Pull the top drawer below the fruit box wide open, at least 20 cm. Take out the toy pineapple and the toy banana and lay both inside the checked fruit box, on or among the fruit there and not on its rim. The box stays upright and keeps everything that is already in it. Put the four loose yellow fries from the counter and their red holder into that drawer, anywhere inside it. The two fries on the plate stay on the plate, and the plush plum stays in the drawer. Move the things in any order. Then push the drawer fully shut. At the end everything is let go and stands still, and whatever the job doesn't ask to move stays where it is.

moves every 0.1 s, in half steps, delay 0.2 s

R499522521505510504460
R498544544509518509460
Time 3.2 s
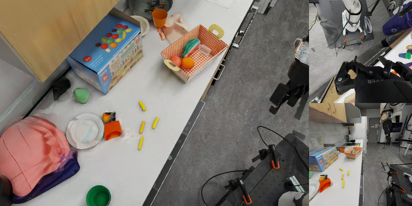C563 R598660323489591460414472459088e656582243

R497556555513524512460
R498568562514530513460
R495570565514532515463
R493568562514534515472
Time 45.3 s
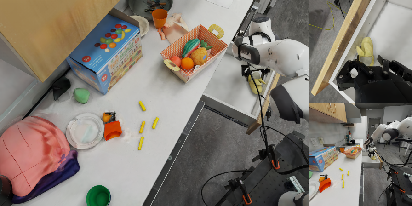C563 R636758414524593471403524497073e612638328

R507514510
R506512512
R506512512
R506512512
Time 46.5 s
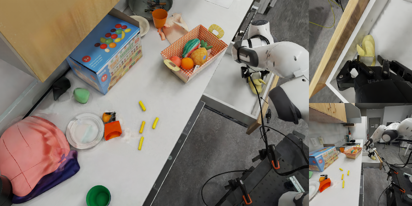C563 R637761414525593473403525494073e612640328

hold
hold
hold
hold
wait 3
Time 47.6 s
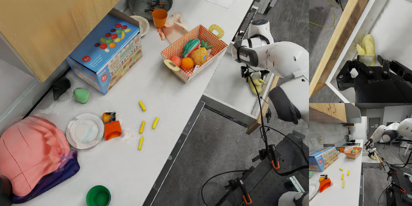C563 R637761415525593473403525495071e612640328

R500498500500500500460
R489470505500500500460
R481442512500500500460
R465402511504506503460
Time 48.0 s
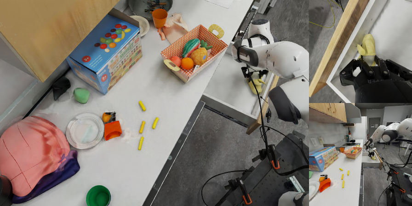C563 R637761415525593473403525495047e612640328

R452370507506510504460
R438352489510518506490
R430348473513524507490
R427354454515530508490
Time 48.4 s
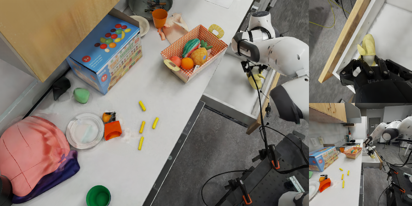C563 R633749418524593474403524496046e611635326

R427360441515532508490
R425366433514532511490
R424370431514532511490
R420380431514532511490
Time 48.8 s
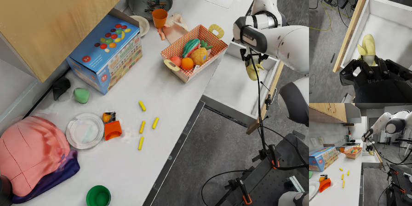C563 R622728417519596479403521509046e609621318

R417388430514532511490
R412402428514532511490
R408412430514532511490
R413430434513528509490
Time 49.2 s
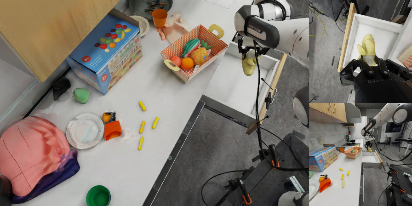C563 R611711413513598484404516521046e608609308

R417444443514526506490
R433458451513522504490
R434468458515522503490
R438474462515520503490
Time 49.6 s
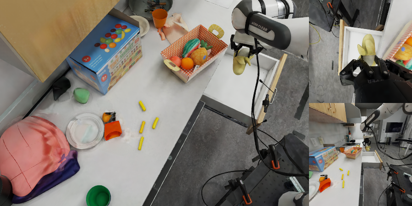C563 R595698404505599489407509536046e609599297

R443478466514518502490
R457484473512514501490
R465488475512514501490
R472492481512512501490
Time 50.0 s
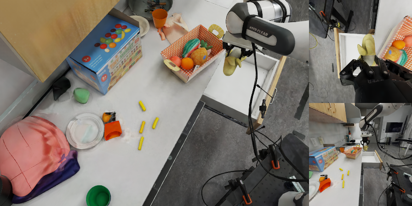C563 R584693400502600493410505544046e610596292

R476494483512510501490
R480494483509508500490
R483494484509508500490
R484494486509508500490
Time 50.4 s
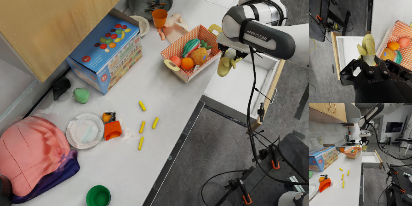C563 R579692398501600495412503548046e610594289

R485496488509508500490
R486496487509506500490
R486496487509506500490
R492496488507506501490
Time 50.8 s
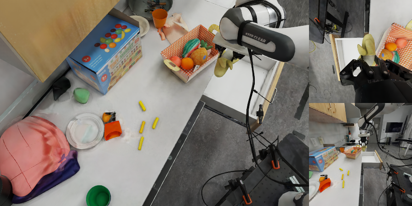C563 R576692397500600496413502550046e610594288

R497496490507504501490
R501498493507504501490
R504498494506504499490
R503498492506504499490
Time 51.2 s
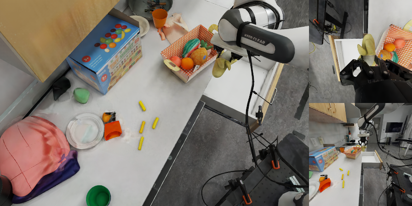C563 R574691396500600497414501551046e610593287

R503498492506502499490
R500498491
R498498492
R497498495
R499500498
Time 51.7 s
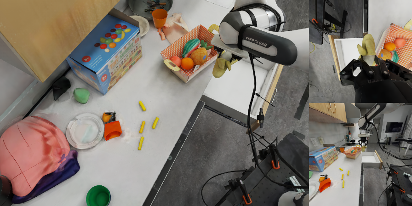C563 R574691396501600499414501552046e611593287

hold
R502502504
R500502504
R500502504
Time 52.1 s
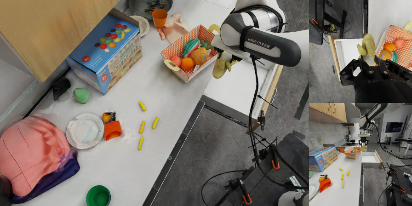C563 R574691395500600500414500552046e612592285

R500502504
R500502504
R500502504
R500502504
R480498513502486504490
R458496519504470507490
R439492526505458511490
R429490532506450512490
R427492537506448512490
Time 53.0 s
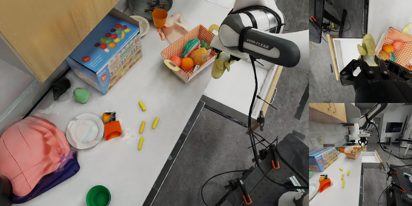C563 R571691395499600501411498545046e612592286

R425492538506446512490
R424494541505446513490
R424494541505446513490
R422494542505446513490
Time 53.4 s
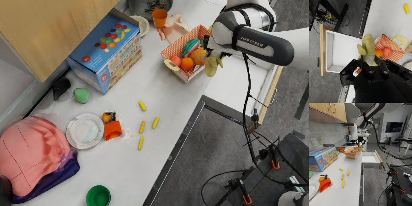C563 R561689398493600504403492522046e610593288

R424494541505446513490
R423494539505446513490
R424496536505446513490
R427500533503444514490
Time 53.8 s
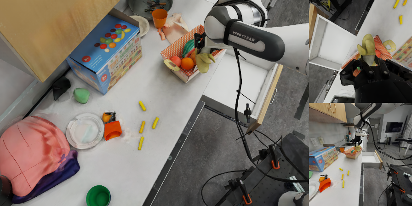C563 R552687402487599505401487500046e608596291

R430504529502444513490
R437510525502444513490
R441516525502444513490
R446526521501450511490
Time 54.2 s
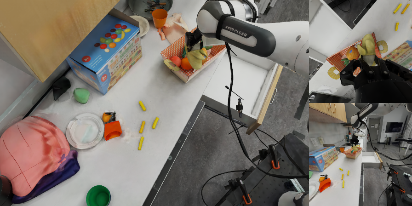C563 R542687406479598505405481474045e605600295

R447534520500458509490
R455550518497470508490
R463558515496480505490
R471558513496488505490
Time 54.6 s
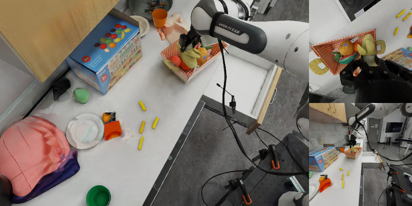C563 R534690409474597502416478451045e603606301

R474552511497492504490
R477536512497494504490
R481528512500494504490
R484522513500494504490
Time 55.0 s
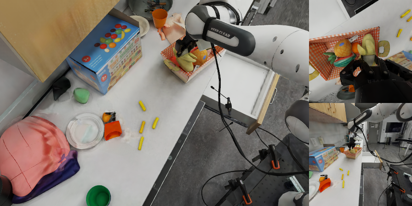C563 R531699409474597499418478448045e600611304

R488522511501494506490
R488522511501496506490
R488522508501496506490
R490524507500496504490
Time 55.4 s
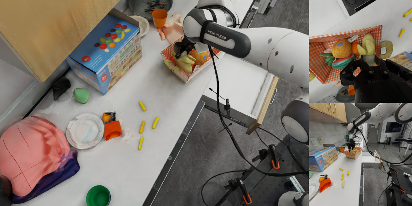C563 R530702410475597499418478447045e599612305

R491522505498496505490
R491516505498496505490
R491510505498496505490
R492506506501494506490
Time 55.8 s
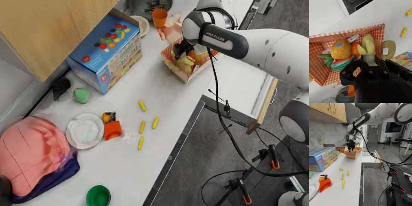C563 R530704410475597499418478447045e599613306

R489504505501494506490
R489504505501494506490
R493504504
R496504505
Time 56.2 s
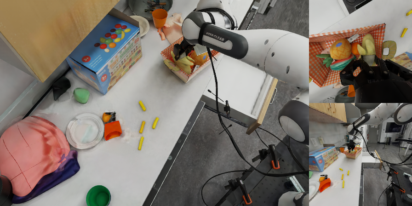C563 R530705410474597499418477447045e599614306

R496502505
R497500504
hold
hold
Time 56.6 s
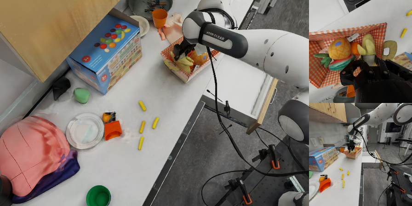C563 R529706410472596498420476445045e599614306

hold
hold
hold
R502500499499502498514
R502500499499502498514
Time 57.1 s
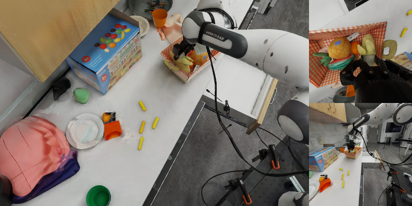C563 R529706411472596499420476445045e599614307

R504476500499502498514
R509452500499502498508
R503420483
R499396462496504493500
